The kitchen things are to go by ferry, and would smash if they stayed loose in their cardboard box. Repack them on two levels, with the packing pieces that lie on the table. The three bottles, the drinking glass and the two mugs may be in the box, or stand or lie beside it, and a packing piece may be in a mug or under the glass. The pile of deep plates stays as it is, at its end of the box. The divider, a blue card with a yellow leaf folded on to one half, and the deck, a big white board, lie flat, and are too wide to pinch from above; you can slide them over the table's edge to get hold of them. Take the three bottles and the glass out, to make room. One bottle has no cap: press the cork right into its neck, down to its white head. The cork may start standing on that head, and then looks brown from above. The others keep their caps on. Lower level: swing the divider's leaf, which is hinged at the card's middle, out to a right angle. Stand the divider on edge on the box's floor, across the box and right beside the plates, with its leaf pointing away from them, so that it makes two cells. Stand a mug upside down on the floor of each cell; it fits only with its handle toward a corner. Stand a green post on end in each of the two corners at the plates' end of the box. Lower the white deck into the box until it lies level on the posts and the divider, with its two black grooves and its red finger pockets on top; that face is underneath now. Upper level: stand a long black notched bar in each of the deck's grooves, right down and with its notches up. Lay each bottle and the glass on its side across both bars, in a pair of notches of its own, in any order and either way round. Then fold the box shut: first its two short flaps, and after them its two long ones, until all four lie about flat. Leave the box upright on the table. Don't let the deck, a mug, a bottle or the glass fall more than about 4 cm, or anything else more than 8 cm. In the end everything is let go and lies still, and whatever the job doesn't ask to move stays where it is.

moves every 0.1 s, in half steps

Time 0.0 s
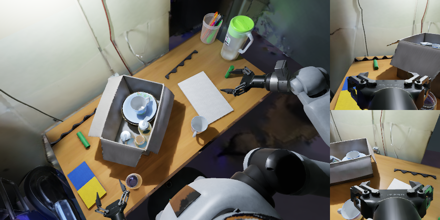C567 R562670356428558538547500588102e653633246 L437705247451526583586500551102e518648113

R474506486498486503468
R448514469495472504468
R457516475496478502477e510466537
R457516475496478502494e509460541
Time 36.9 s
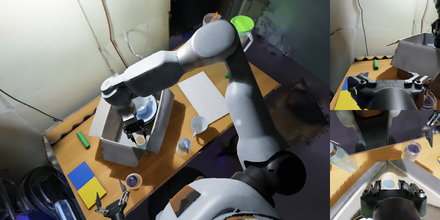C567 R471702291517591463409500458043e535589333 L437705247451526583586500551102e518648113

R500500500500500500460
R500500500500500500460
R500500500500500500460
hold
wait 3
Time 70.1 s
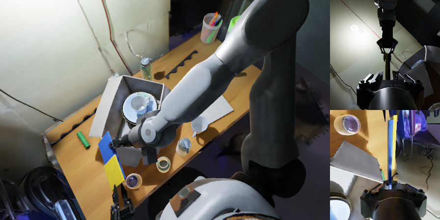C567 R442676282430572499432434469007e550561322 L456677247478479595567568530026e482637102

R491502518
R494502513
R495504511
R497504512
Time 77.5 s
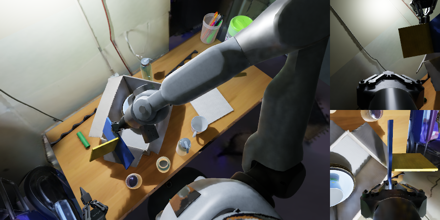C567 R446669296442581500432451445007e560553316 L424669244442489581556567549000e504642106

R499488547519476489495 L497502493
R497492546522472488495
R495494542521472490495
R494498539519472489495e491508506
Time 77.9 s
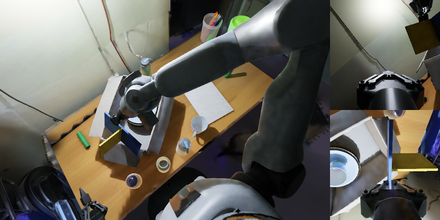C567 R446669303449586500441465427007e559551314 L424669244442490581556567548000e503641105

R493496536519472489495e490512512
R493498533516472489495
R495500535518472487495
R496502536518472487495
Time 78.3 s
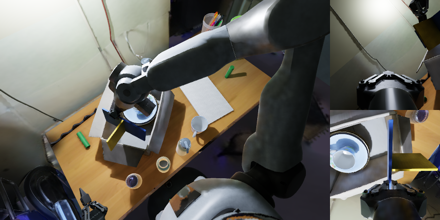C567 R446668310458591503459484410007e556553315 L424669244442489581556567549000e503641105

R496502533515476491494e488512511
R497500527512484493494e492514512
R497500519508488495495
R498500518505492496494
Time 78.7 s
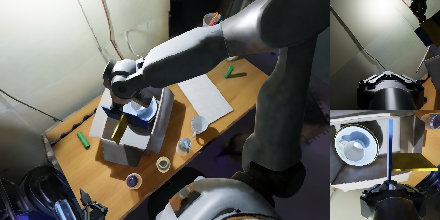C567 R446668315462592506470494405007e554554316 L424669244442490581556567549000e503641105

R500502514505494496494
R499502513505494496494
R500502512505492496494
R499502513504494498494
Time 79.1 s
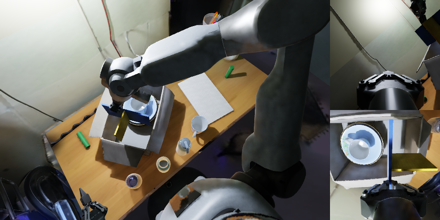C567 R446668318465593507475498403007e553554316 L424669244442490581556567549000e503641105

R498502511504494498495
R499502509504496498495e491494492
Re492492490
R500500504
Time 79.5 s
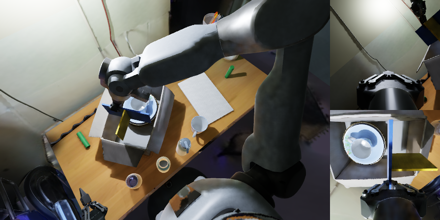C567 R446669319466594508478501402007e552554316 L424669244442490581556567549000e503641105

R498498503
hold
R498500503
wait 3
R499530502
R499560502
R507562497498498496494
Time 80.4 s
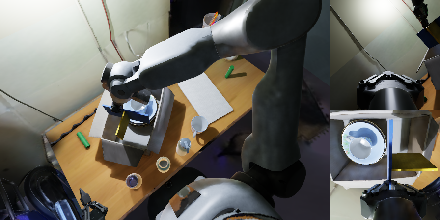C567 R445675320465593509478501402007e549556317 L424669244442490581556567549000e503641105

R508562495
R501568498
R507562497
R507562497
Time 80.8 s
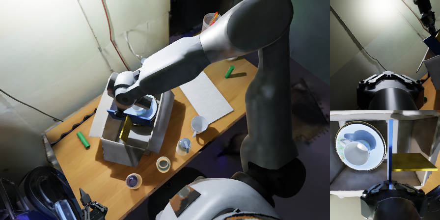C567 R445686320465593508478500402007e545562321 L424669244442490581556567549000e503641105

R501568498e483548534
R505562496e487550535
R502558494
R498564499
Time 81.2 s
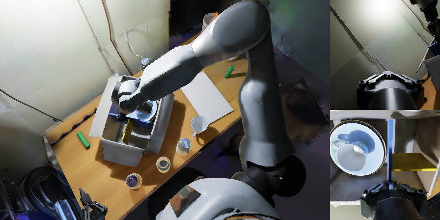C567 R445698320465593508479500402007e541570326 L424669244442490581556567549000e503641105

R504558498
R506558499e492554528
R499558502e496562533
R505562496
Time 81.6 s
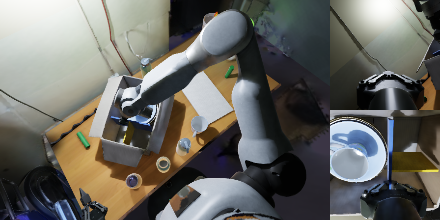C567 R445709319465593508479500402007e539579330 L424669244442490581556567549000e503641105

R511544498
R503528499
R502528501e503538518
R503532499e508544521
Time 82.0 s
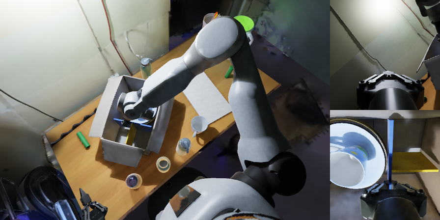C567 R445716320466594508479501402007e538585333 L424669244442490581556567549000e503641105

R502526497
R502520497
R503516499
R503514499
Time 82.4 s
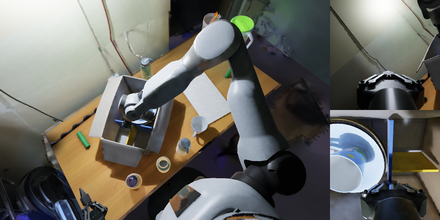C567 R445719319466594508478500402007e538589334 L424669244442490581556567549000e503641105

R503514499e509528513
R501514498e510530514
R502514497
R501510498
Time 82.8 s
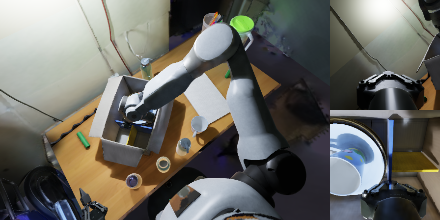C567 R445721319466594508479500402007e538593336 L424669244442490581556567549000e503641105

R503506499
R503504499
R503504499
R503504499
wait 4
R500500500500500500518
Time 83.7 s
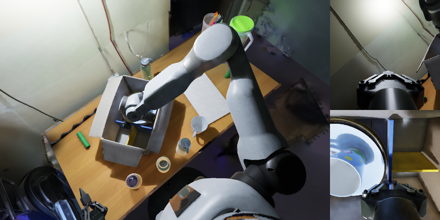C567 R445722319466594508478500402008e538593336 L424669244442490581556567549000e503641105

R500500500500500500518
R500500500500500500515
R500500500500500500505
hold
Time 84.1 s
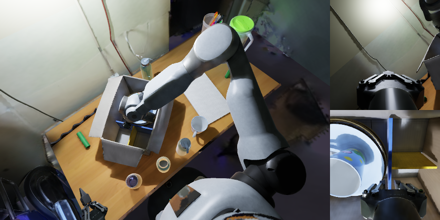C567 R445722319466594508478500402024e539592336 L424669244442490581556567549000e503641105

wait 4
R500452500
R500406500
R490374505
R493378503
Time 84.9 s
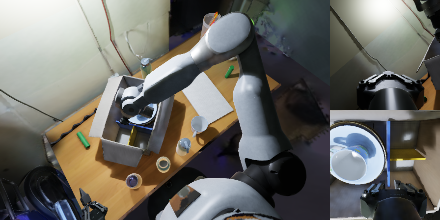C567 R446705319467594507478500402024e544583334 L424669244442490581556567549000e503641105

R496380502
R493378503
R493424503e518450476
R493472503e502474485
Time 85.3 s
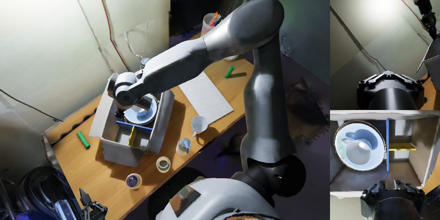C567 R446687319466594508478500402024e550573330 L424669244442490581556567549000e503641105

hold
hold
hold
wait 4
R516516520499488497540
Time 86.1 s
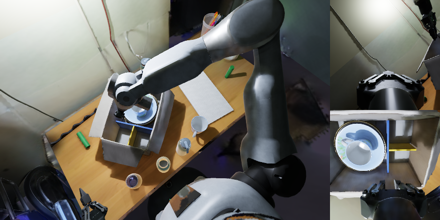C567 R446687320466594507481501402030e550572330 L424669244442490581556567549000e503641105

R531532541500474496540
R530532538499484494540e515500502
R530532536499484494540e504488493
R531530548503472495536
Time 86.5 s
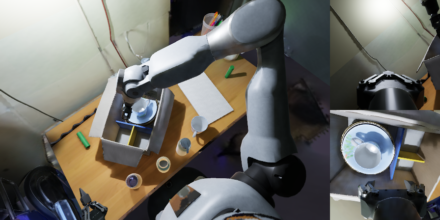C567 R451693326468595501500501400086e553573331 L424669244442490581556567549000e503641105

R528526542500484496523
R528528534500486496509e495488492
R527528532500478496500e485476483
R530526543503482495500
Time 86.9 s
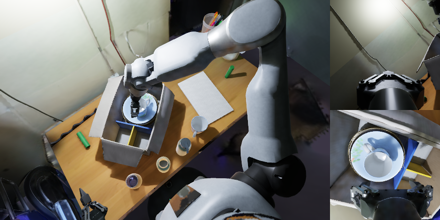C567 R457699333471596497514501401102e553572331 L424669244442490581556567549000e503641105

R515514529502490497500
R511512519501492498500e481484485
R511516519501490498500e477482483
R517514525502490497500
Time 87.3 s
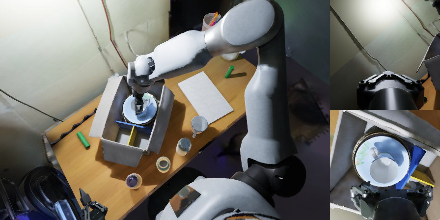C567 R460702337473596495522501402102e550570329 L424669244442490581556567549000e503641105

R510508521501494498500
R507508514500496500500
R508510510500496500500e489496495
R508510510499496497500e487496494
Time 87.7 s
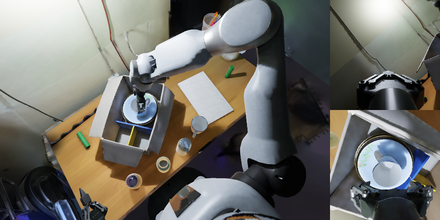C567 R462703339473596494526501403102e550570329 L424669244442490581556567549000e503641105

R507506512501494498500
R503504514
R508508510501498498500
R506506506
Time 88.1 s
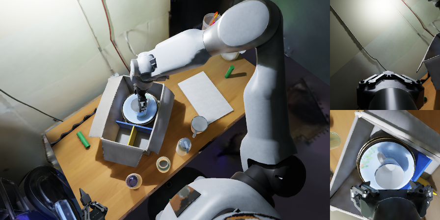C567 R463704341474596494529502404102e549570328 L424669244442490581556567549000e503641105

R502504501
hold
hold
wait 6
R498514499500506500500
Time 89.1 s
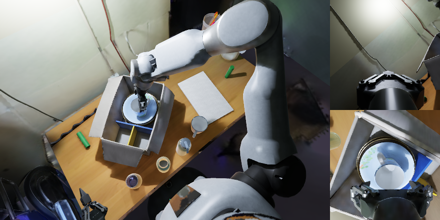C567 R463704341474596494528502404102e548570329 L424669244442490581556567549000e503641105

R498526496499510497500
R500532493499506497500
R498526496
R498522499
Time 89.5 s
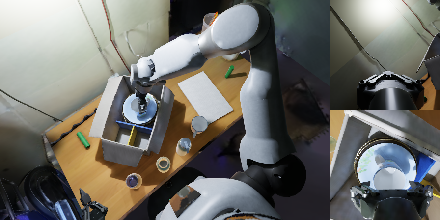C567 R463710340475597495525502403102e546573330 L424669244442490581556567549000e503641105

R498518499
R500514500
R500512500
R499512502
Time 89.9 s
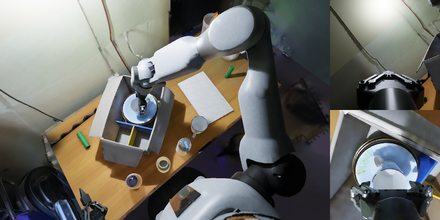C567 R462713340475597495524501403102e545575331 L424669244442490581556567549000e503641105

R500512500
R500510500
R502508501
R501504503
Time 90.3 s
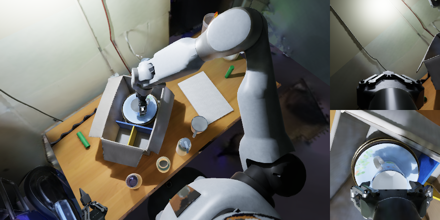C567 R463715340475597495525501403102e545576331 L424669244442490581556567549000e503641105

hold
hold
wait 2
R500500500500500500460
R500500500500500500460
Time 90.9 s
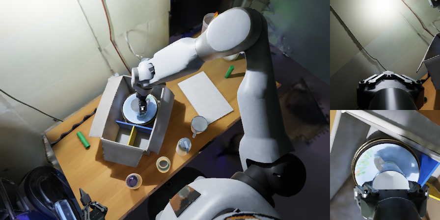C567 R462715340475597495524502403090e545576331 L424669244442490581556567549000e503641105

R500500500500500500460
R500500500500500500460
R500500500500500500460
R500500500500500500460
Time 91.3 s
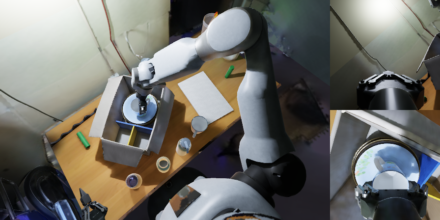C567 R462715340475597495524502403089e545576331 L424669244442490581556567549000e502641105

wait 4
R500470500 L502500504496506507540
R500440500 L505498508491512513540
R496420502 L505500510490512515540
R493444503 L503502507495508508540
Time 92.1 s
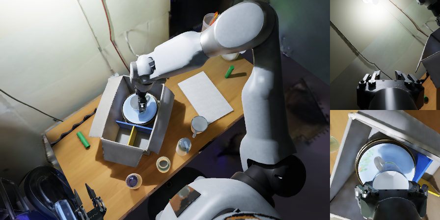C567 R463705340476597495525502403089e548570328 L425669245449489585554573542046e499640104

R494446501 L504500505495508508540
R498434499 L505498508492510512536
R493416503 L506500509491512513521
R493442503e507460471 L504502505494508510509
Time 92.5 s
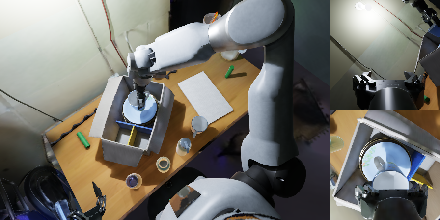C567 R463694340475597495524501403089e551564325 L426669246455489589550579535088e495639103

R496446502e502462468 L502502504494508510500
R501436503 L505500508492512512500
R497418505 L506500509491512513500
R495444504 L504502505493508507500
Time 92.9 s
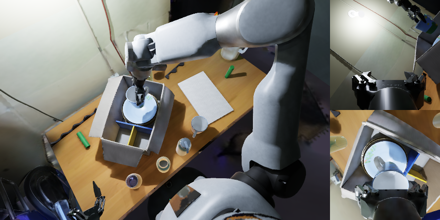C567 R463682340476597495525501403089e553557319 L426669248462490592546585528089e491637102

R497446498492504505490 L506502506491510511500e468484494
R504434486482506505490e521474478 L508500510488516519500
R498442499491506506490e512472474 L503498507493512515500
R501468498486508507490 L503500507491512513500
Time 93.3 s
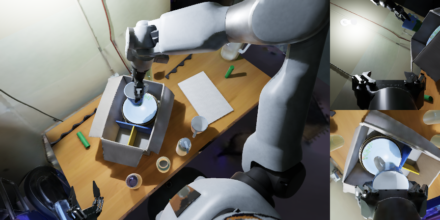C567 R464673337473595486521492403089e557554316 L428668249472493596539590518089e485635101

R507486478470510509490 L508502510488516519500
R510488480466514512490 L507500512486518522500
R510488478466514512490e524512515 L505500510486518522500
R510486478465512511490e519512512 L507498512488520523500
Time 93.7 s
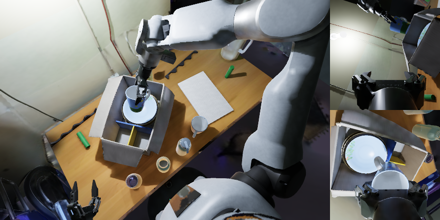C567 R466670331464587466514470406089e563557321 L429668251485498599526596506089e478632101

R512488481466512509490 L507500512486520522500e454478501
R508488484466514512490 L505502510486518522500e454476501
R508490479466514512490 L508500510486520522500
R510488478465514511490 L506500509486520522500
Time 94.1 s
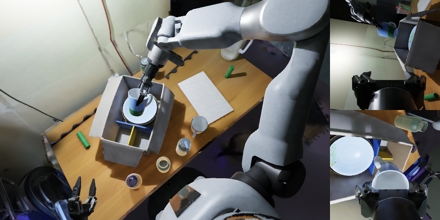C567 R468668327454574451509448415089e568562325 L431668254499507600510599493089e469628102

R510488478465512511490e520526520 L505500510488518523500
R510490478465512511490e517526518 L505500510488518523500
R508490479465512511490 L505500510486518522500e452474508
R510488478464514512490 L505498510486518522500e449468510
